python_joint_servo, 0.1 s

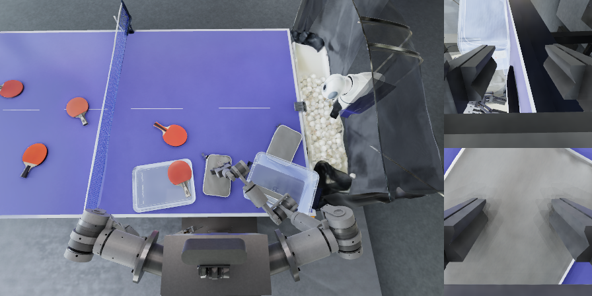R joints 123 -109 -104 -70 -7 78 15, 418 -6 42, 38 18 -91, 42 -91 0, 59. L joints 81 77 32 -55 102 79 -55, 62 106 16, 42 -90 -13, -5 12 -99, 47. Camera 43 -22 1448, 34 0 -94, -1 -100 0
right.servo_j([2.154, -1.904, -1.816, -1.223, -0.127, 1.356, 0.264])
right.gripper.move(0.059)
left.servo_j([1.415, 1.348, 0.558, -0.962, 1.785, 1.382, -0.957])
left.gripper.move(0.047)

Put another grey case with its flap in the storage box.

right.servo_j([2.137, -1.909, -1.818, -1.242, -0.136, 1.367, 0.271])
right.gripper.move(0.060)
left.gripper.move(0.048)
